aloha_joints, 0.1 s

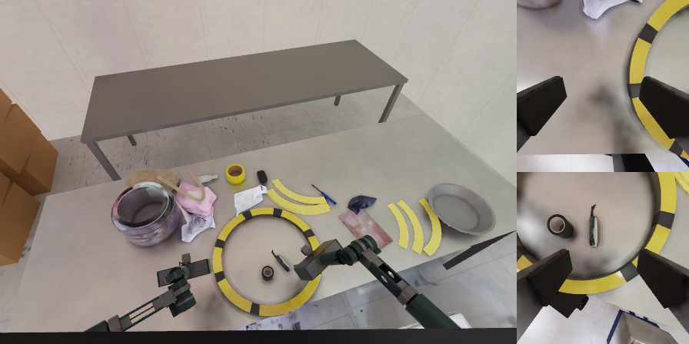R joints -89 75 58 -84 18 56 -10, 434 -169 136, 29 24 -93, 62 -79 -1, 69. L joints -79 -84 144 -90 27 72 -75, 405 238 140, 36 10 -93, 26 -97 -1, 76. Torso joints 392. Base. Camera 109 -1 1034, 64 0 -77, -1 -100 0
[-1.385, -1.458, 2.509, -1.563, 0.466, 1.256, -1.314, 0.95, -1.553, 1.317, 1.013, -1.475, 0.306, 0.980, -0.177, 0.87, 0.392, 0.000, 0.000, 0.000]

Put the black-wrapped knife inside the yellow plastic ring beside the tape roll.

[-1.385, -1.458, 2.509, -1.563, 0.466, 1.256, -1.314, 0.95, -1.568, 1.293, 1.017, -1.504, 0.312, 0.991, -0.173, 0.87, 0.392, 0.000, 0.000, -0.001]
